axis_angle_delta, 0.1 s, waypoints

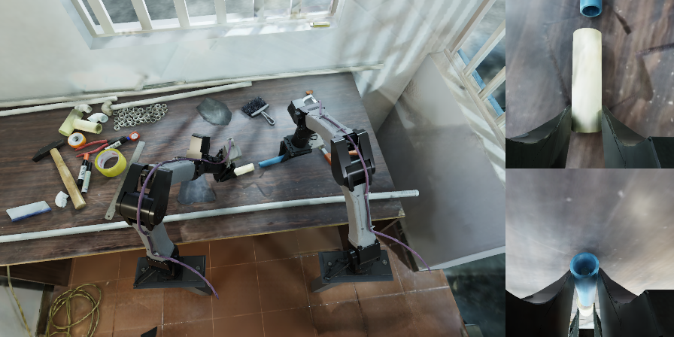R 398 -93 17, -8 21 -97, -95 -31 2, 22. L 340 98 21, 23 -77 -59, -95 -30 2, 28. Camera -147 20 984, 46 1 -89, -3 -100 -2

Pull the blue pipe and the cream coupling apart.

right position: 0.2 -0.4 0.2; rotation: -0.99 -0.16 0.03 1.1; gripper: 0.9
left position: -0.3 0.1 0.3; rotation: -0.37 -0.23 0.90 0.6; gripper: 1.4
